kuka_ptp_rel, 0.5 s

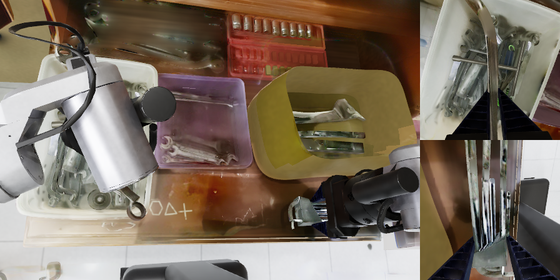R joints -61 -73 87 -140 -59 69 91, 160 -207 54, -9 -5 -99, -99 6 8, 49. L joints -34 67 -37 -134 49 93 7, 325 253 122, 32 11 -94, 31 -95 0, 15. Camera 145 202 717, 26 -24 -94, -4 -97 24

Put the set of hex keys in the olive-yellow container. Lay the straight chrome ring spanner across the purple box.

R: PTP_REL {A1 -7.01, A2 -3.18, A3 -4.67, A4 -1.42, A5 -14.58, A6 3.33, A7 -4.45}
R: GRIP(6.8)
L: PTP_REL {A1 0.01, A2 0.05, A3 0.02, A4 0.01, A5 0.04, A6 -0.05, A7 0.06}
L: GRIP(0.0)
